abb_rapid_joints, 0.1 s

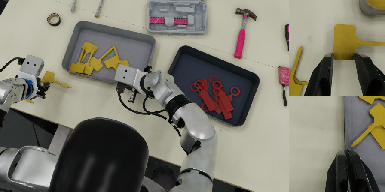R joints -69 -12 74 42 28 18 40, 305 85 37, 5 64 -77, 99 5 11, 3. L joints 3 62 7 -4 -57 60 -7, 231 322 47, 47 -2 -88, -3 -100 0, 28. Camera 15 -63 925, 29 9 -95, 30 -95 0
T_ROB_R: MoveAbsJ [-68.6,-12.3,73.8,42.1,27.9,17.8,40.0], vmax, fine, tool0;
T_ROB_R: g_MoveTo 2.7;
T_ROB_L: MoveAbsJ [2.6,61.7,6.6,-3.9,-57.1,59.8,-7.1], vmax, fine, tool0;
T_ROB_L: g_MoveTo 27.8;

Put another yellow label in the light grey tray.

T_ROB_R: g_MoveTo 0.0;
T_ROB_L: MoveAbsJ [2.7,61.8,7.1,-4.2,-57.4,59.8,-7.0], vmax, fine, tool0;
T_ROB_L: g_MoveTo 0.3;
